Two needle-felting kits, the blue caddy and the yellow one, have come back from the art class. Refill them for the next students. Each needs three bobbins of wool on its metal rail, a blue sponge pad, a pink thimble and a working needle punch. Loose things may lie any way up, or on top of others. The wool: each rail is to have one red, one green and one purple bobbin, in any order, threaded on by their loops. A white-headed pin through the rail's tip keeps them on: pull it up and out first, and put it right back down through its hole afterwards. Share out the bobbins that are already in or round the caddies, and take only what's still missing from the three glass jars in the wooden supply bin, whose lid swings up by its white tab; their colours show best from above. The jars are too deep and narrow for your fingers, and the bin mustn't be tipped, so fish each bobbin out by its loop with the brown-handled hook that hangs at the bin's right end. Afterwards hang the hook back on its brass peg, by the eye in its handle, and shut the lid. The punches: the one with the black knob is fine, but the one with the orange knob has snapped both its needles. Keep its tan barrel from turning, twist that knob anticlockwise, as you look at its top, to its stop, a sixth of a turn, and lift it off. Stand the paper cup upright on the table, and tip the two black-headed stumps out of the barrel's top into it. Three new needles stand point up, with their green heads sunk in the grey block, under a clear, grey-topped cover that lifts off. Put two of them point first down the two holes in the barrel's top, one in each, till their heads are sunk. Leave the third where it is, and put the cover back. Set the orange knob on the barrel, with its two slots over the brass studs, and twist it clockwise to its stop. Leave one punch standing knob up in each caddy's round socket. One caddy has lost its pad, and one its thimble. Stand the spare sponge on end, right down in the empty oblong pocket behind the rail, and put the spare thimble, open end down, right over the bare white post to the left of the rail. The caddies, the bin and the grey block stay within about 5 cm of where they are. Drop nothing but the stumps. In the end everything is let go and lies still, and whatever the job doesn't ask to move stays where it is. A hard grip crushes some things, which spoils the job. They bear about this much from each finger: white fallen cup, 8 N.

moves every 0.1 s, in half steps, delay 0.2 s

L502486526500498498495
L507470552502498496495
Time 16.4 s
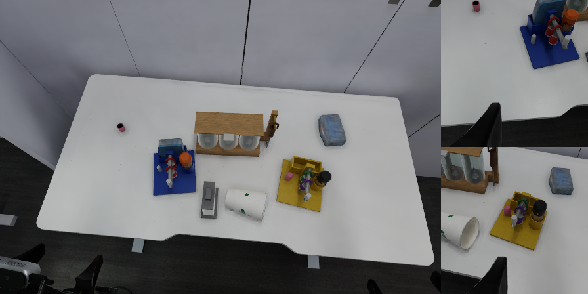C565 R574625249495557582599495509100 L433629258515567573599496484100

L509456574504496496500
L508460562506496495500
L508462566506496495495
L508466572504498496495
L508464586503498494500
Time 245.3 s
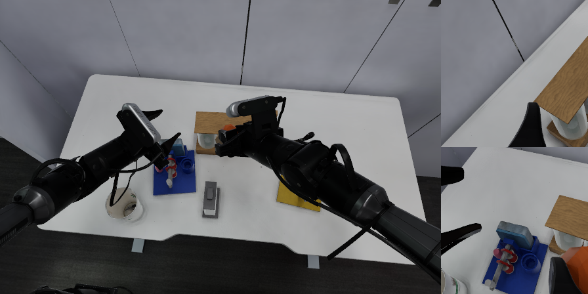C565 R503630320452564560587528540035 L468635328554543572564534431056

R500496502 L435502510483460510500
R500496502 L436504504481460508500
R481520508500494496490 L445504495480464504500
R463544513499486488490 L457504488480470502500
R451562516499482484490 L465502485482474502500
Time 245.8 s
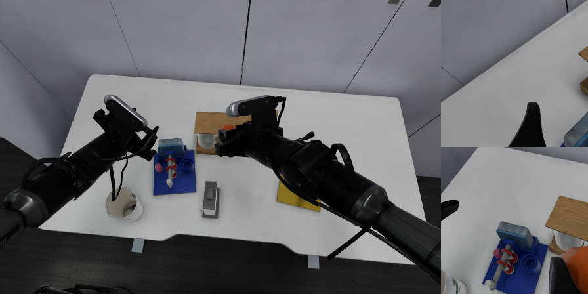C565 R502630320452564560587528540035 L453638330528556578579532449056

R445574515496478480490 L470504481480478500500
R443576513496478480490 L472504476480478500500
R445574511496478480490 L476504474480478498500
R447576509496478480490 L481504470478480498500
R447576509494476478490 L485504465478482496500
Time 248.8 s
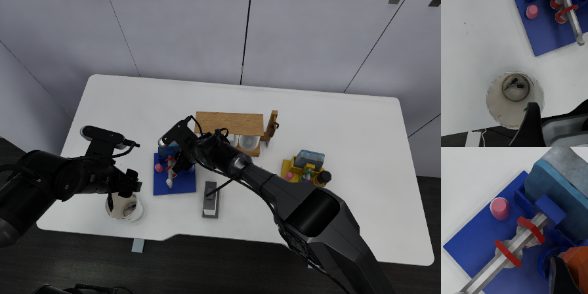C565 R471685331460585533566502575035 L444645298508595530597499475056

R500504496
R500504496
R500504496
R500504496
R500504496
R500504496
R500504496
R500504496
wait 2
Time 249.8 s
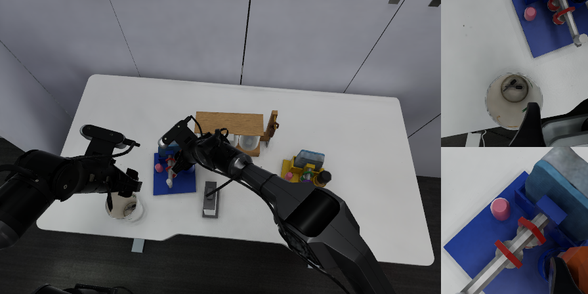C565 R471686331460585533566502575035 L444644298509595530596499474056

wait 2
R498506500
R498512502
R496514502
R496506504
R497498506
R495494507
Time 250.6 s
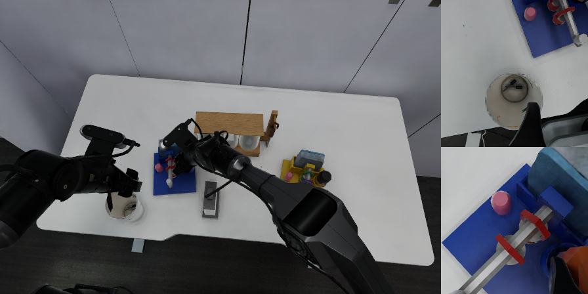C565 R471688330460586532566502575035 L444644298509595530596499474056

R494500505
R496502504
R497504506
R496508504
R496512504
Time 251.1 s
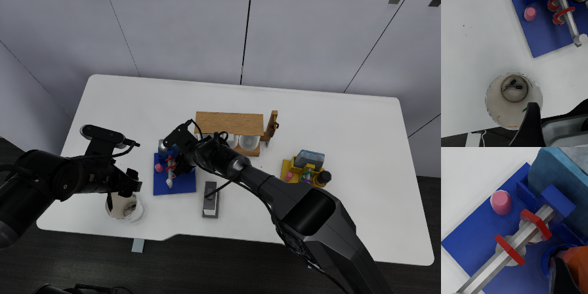C565 R471689330460586533566502575035 L444644298509595530596499474056

R496510504
R498510504
R496510504
R496508504
R498508502
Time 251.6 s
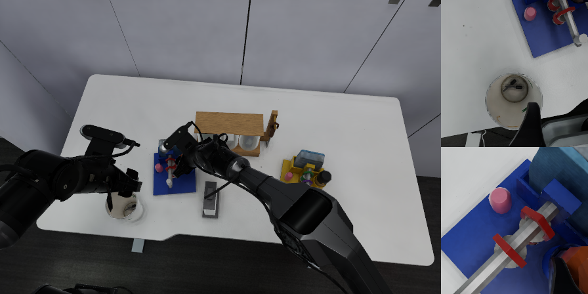C565 R471692331460586533566502575035 L444644298509595530596499474056

R500508502
R500508502
R500508500
R500508500
R502508500
R502508500
R502508500
R502508500
R502508500
R502508500
R502506500
R502506500
R500506500
R500506500
R502506500500500500521
R502506500498500500521
R502506500498500500517
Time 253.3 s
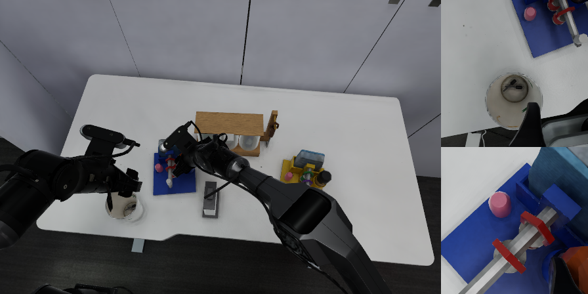C565 R470692331459585533566502575036 L444644298509595530596499474056

hold
R500492504
R502490504
R502490504
R502492504
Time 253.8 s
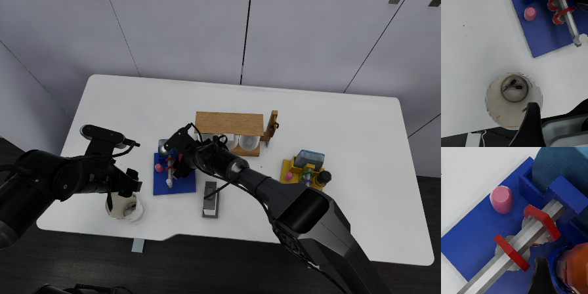C565 R470694331459585532565503576054 L444644298509595530596499474056

R502492504
R514466497
R523442490
R509420483503506512500
R486406481506508526500
R463410495514524545500
R450420503521536556500
R461444508518532547500
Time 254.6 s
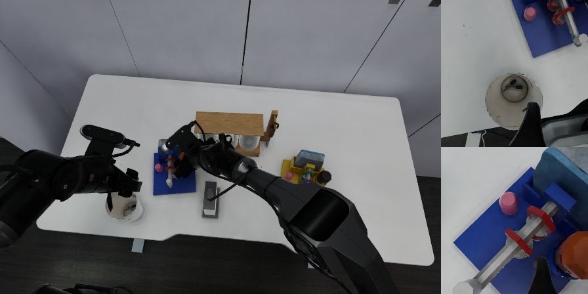C565 R471684328454582535568507573054 L444644298509595530596499474056

R479458510513524531500
R512464519512534523500
R535462529516548525500
R575466535522566516500
R610472534525578508500
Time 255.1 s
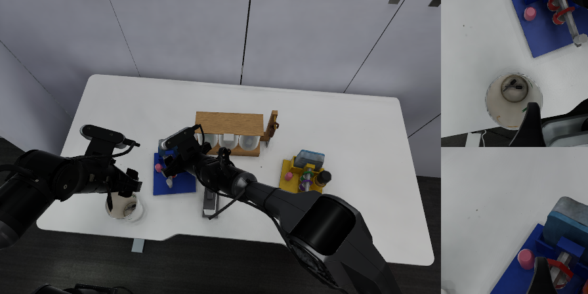C565 R466677329445564554579518559054 L444644298509595530596499474056

R632482520522576494500
R643486509519572486500
R648490491514566479500
R647492479510562475500
R599490481507540483500
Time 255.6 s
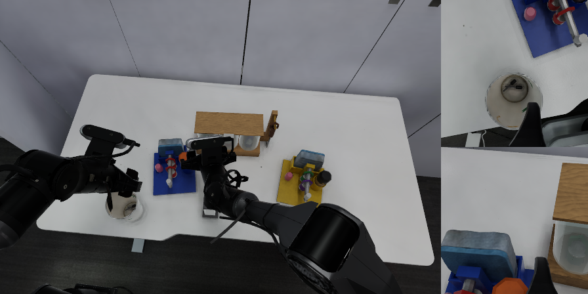C565 R489676334481554582598511515054 L444644298509595530596499474056

R549488490503520492500
R512486497
R498486498
R496486498
R496484498
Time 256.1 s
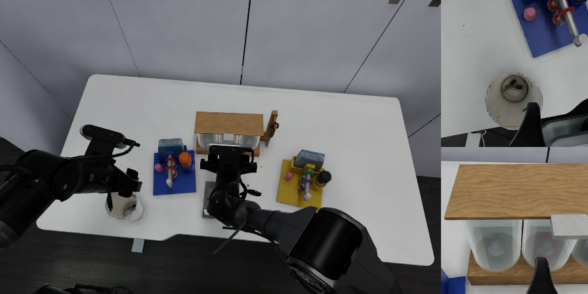C565 R505676331506551586600501493054 L444644298509595530596499474056

R496484500
R496484500
R496486500
R496486500
R496486500
R496486500
R496486500
R496488500
R498492500
hold
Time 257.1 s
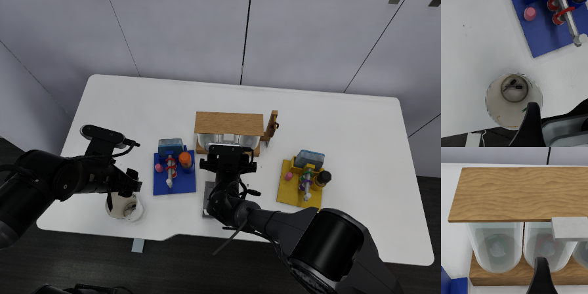C565 R504675331506551586600501493054 L444644298509595530596499474056

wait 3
R501506516
R503512530
R503514538
R504518540
R503518530
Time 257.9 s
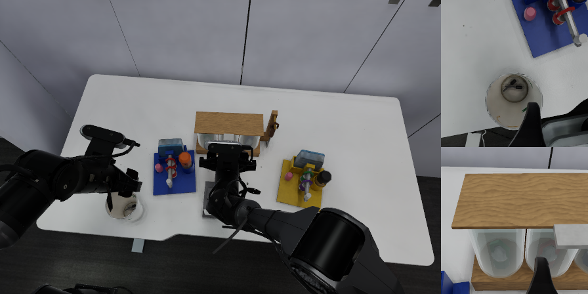C565 R504674333505550586600501493054 L444644298509595530596499474056

R500516524
R498516522
R496516522
R498516522
R498516522
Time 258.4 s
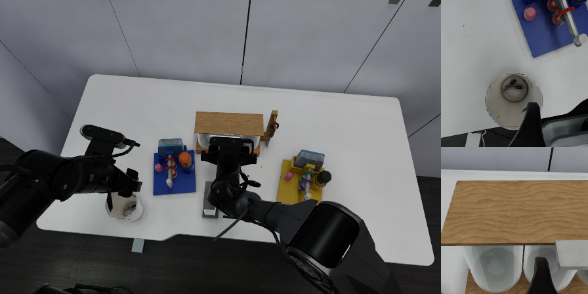C565 R505676338506550586600501493054 L444644298509595530596499474056

R498516520
R497512514
R499510510
R499508508
R499508508
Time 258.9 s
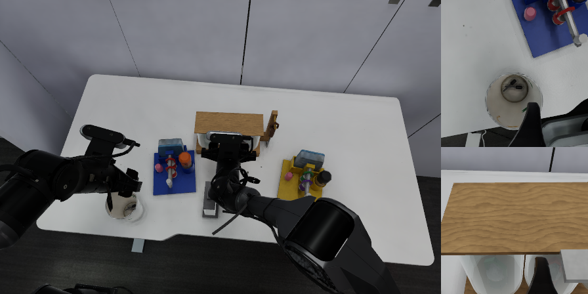C565 R505677340506550586600501493054 L444644298509595530596499474056

R499508506
R499508506
R497508506
R497508506
R499508506
R499510506
R499510506
R499510506
R499510506
R499510506
R498506504
R498502504
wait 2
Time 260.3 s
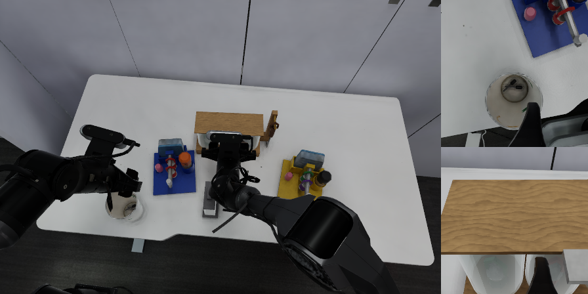C565 R505678341505551586600501494054 L444644298509595530596499474056

hold
R500502500502500500495
R500502500502500500495
R500500500502500500492
R502498500500502502492
R502498500500502502492
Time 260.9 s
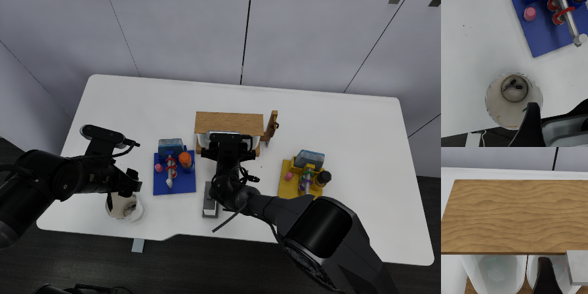C565 R504679341504551586600501494049 L444644298509595530596499474056

R502498500500502502492
R502498500500502502492
R502498500500502502492
R502498500500502502492
R502498500500502502492
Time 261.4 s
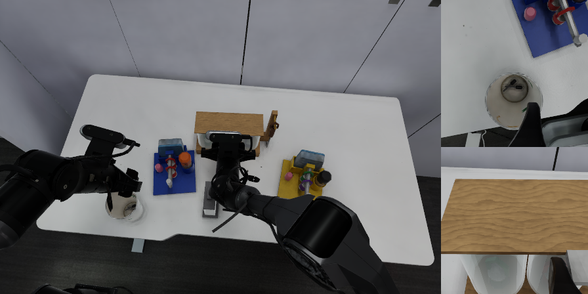C565 R504679341504551586600501495034 L444644298509595530596499474056

R502498500500502500492
R502498500500502500495
R502498500500502500495
R502498500500502500506
hold
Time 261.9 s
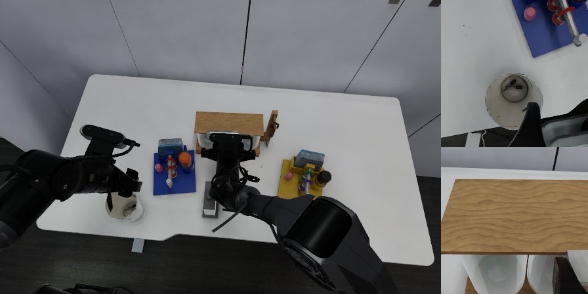C565 R504679341504551586600501495030 L444644298509595530596499474056

hold
hold
R503468506504502502500
R503438512508500501500
R505416528512500501500
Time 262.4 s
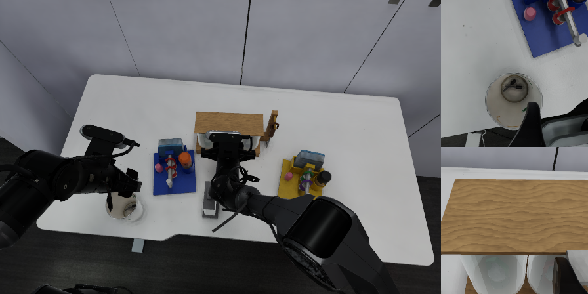C565 R504679341504551586600501494030 L444644298509595530596499474056

R506398544516502501500
R506396564520502500500
R507392582522502500500
R509398600524502502500
R509418602522500500500
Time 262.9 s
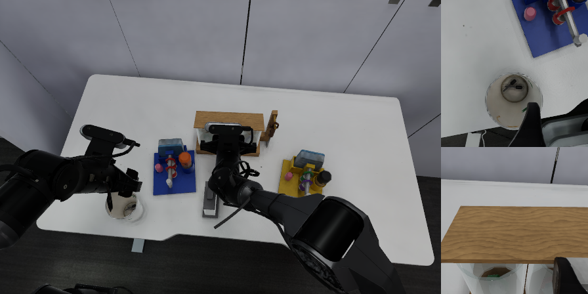C565 R504670345505549587600500494030 L444644298509595530596499474056

R507454574514498499500
R505480560510496497500
R505490554508498497500
R505494554508498497500
R502498546506496495500
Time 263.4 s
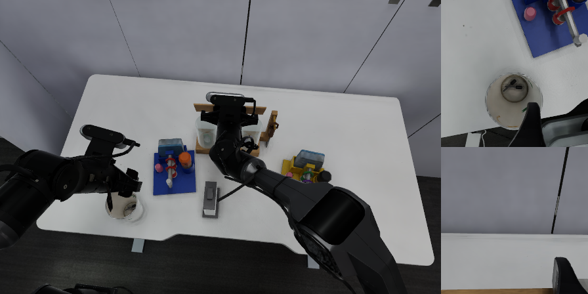C565 R505658360506539592600504492030 L444644298509595530596499474056

R503502532504496496500
R502504526
R502506524
R502508524504496498500
R500508524
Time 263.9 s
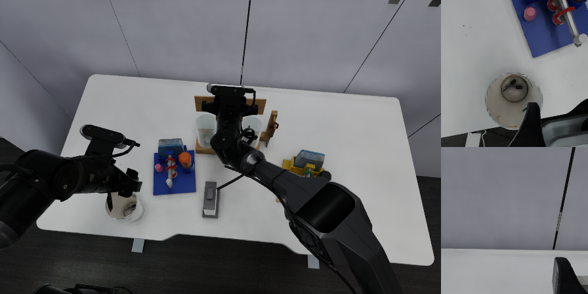C565 R506658367506536593600503493030 L444644298509595530596499474056

R500510524
R502510524
R500508518
R499508512
R501508508
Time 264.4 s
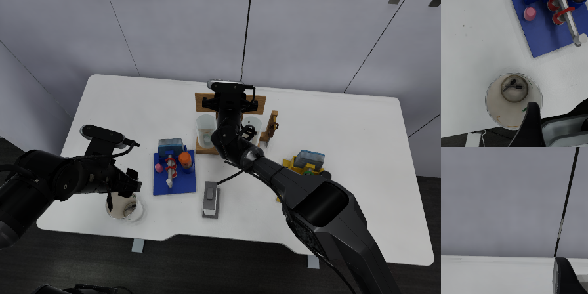C565 R506659371506534594600502493030 L444644298509595530596499474056

R501506506
R500506504
R500506504
R500506504
R500506504
R500506504
R500506504
R500506504
R500504502
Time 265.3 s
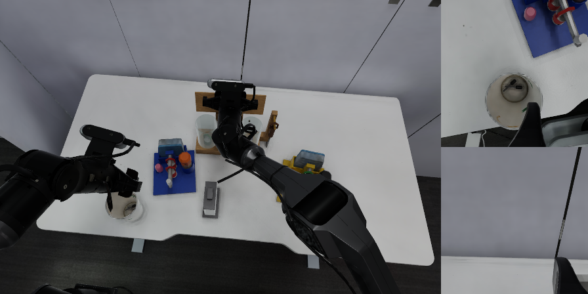C565 R506659372505534594600503494030 L444644298509595530596499474056

R500504502
R500504502
R500504500
R500504500
R500504500
R500504500
R500504500
R500504500
R500504500
hold
R500504500
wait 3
R500502500502500500514
R500500498502500500511
R498500498500500500518
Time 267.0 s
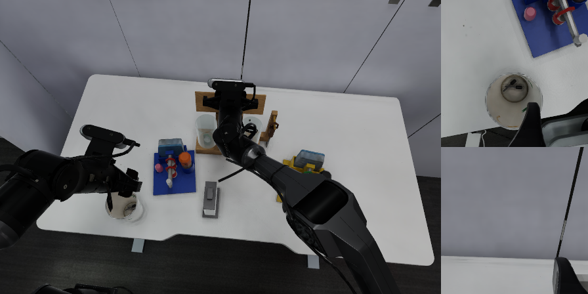C565 R506659372504534594600502494032 L444644298509595530596499474056

R496494496500500500512
R496494496500500500506
R496494496
R496494496
R496494496
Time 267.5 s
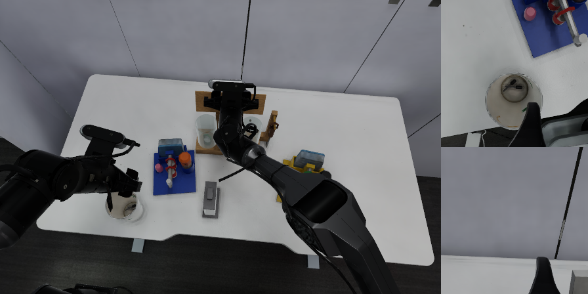C565 R506660373505534594600502495052 L444644298509595530596499474056

R493484466
R488476439
R491476447
R505472441500500502500
R526468437496500502500
R537466438
R547472446494502503495
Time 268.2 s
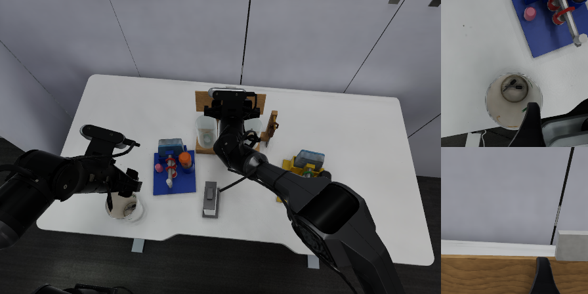C565 R508660364504538593600500495052 L444644298509595530596499474056

R558480449492502503495
R566490448488502503500
R553492463492502503500
R549504463492500503495
R551516459490500503495
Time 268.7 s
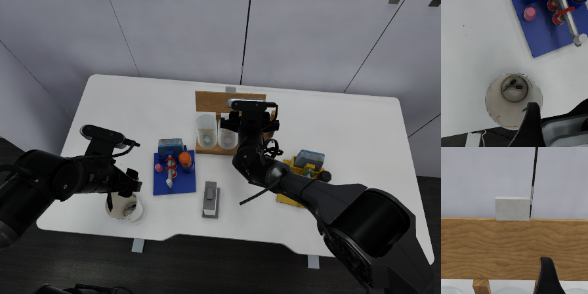C565 R519658353505544589600500494048 L444644298509595530596499474056

R554524455488500503500
R543518466492500503500
R536516471494500503495
R528512475496498502495
R524512478
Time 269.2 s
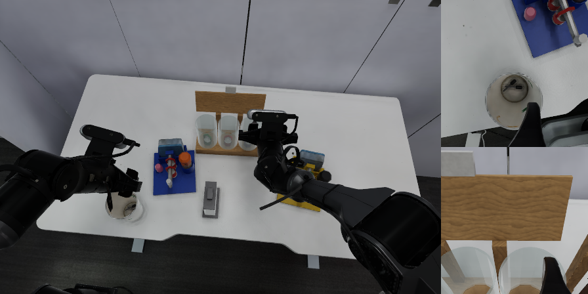C565 R530663345506552585600500493042 L444644298509595530596499474056

R520510480498500502500
R517506484498500502500
R515500487
R513498489
R511498489500500502500
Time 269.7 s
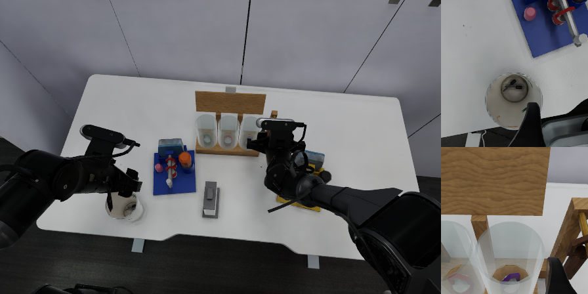C565 R535668341505555583600500494039 L444644298509595530596499474056

R511498489
R511498489500500502500
R509496491
R504492496
R500490496
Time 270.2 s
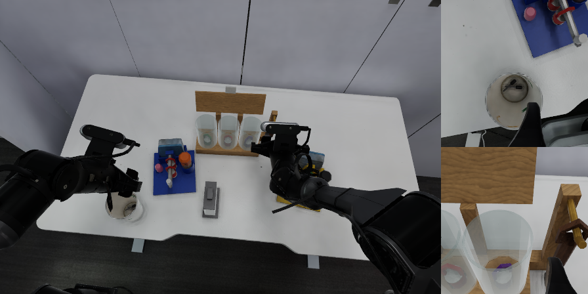C565 R537670339505556582600500494039 L444644298509595530596499474056

R500488498
R500488498
R500488498
R500488496
R500488496
R500490498
R498492498
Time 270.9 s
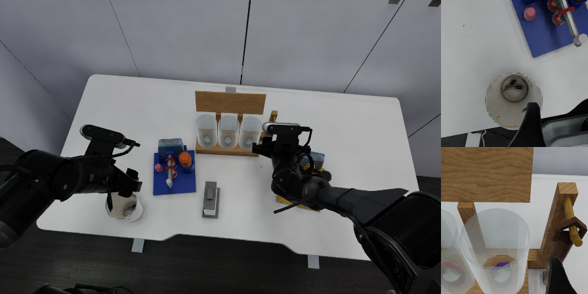C565 R538670339505556582600501494039 L444644298509595530596499474056

R498492498
R498494498
R498494498
R498492498
R500494498
R498492498
R498492498
R498494498
R498494498
R500492498
R498494498
R498494498
R498492498
R498492498
R498494498
R498494498
R498494498
R498494498
R500506518500502502500
R501518534502504502500
R501518534
R501522532500504500500
R501520532
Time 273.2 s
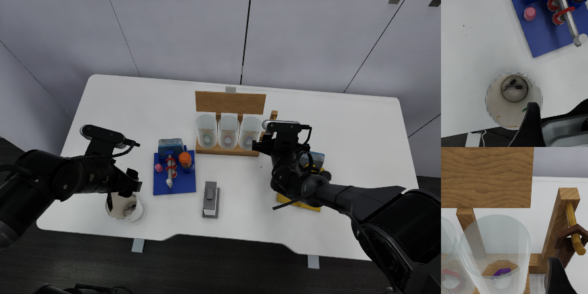C565 R538671341505556583600501493039 L444644298509595530596499474056

R499518532500504500500
R502518526
R502516520
R502514518
R502514518
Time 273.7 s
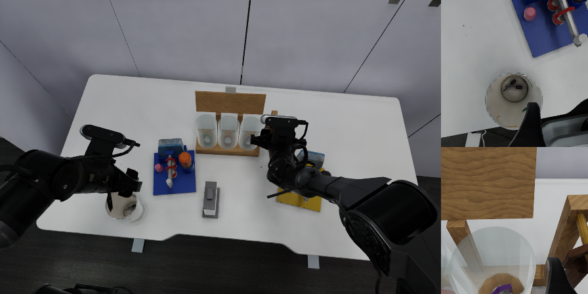C565 R538674347507556583600502491039 L444644298509595530596499474056

R502512518
R502512518
R501508514
R501506510
R499504506
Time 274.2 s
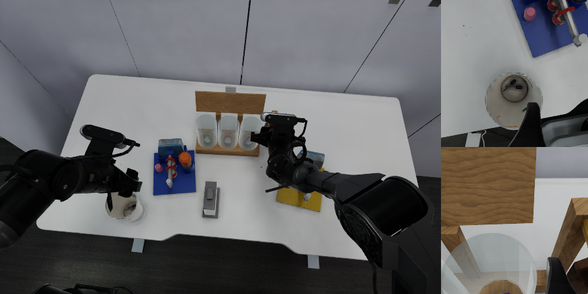C565 R538676350507556582599502490039 L444644298509595530596499474056

R498502504
R498502504
R498502504
R498502504
R498502504
R498502504
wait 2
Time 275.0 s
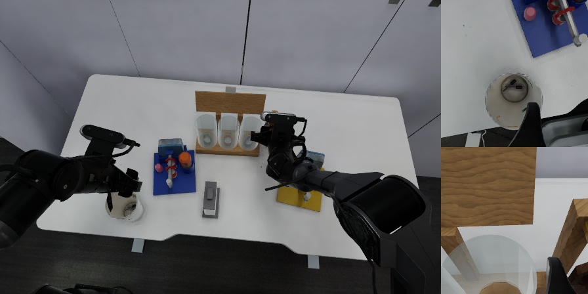C565 R538677350507556582599502490039 L444644298509595530596499474056

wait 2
R500500500500500500492
R500500500500500500492
R500500500500500500485
R500500500500500500485
R500500500500502500485
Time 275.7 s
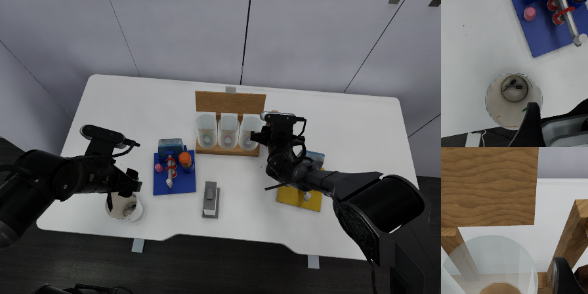C565 R538677351507556582599502490029 L444644298509595530596499474056

R500500500500502500485
R500498500502502500492
R500500498500502502492
R502500498500502502492
R500498498
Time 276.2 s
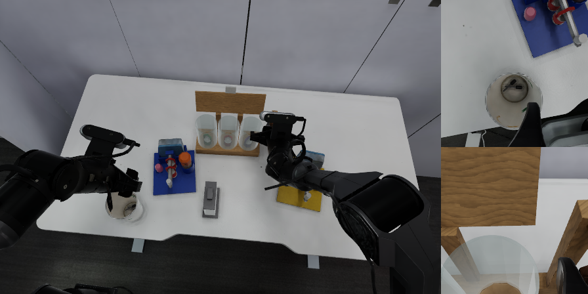C565 R538677351507556582600501490025 L444644298509595530596499474056

R500500498
R500500498
R499488488
R496478476
R495468450
R494462430
R470452434505494508490
R451444448508488517490
R433440470508482525490
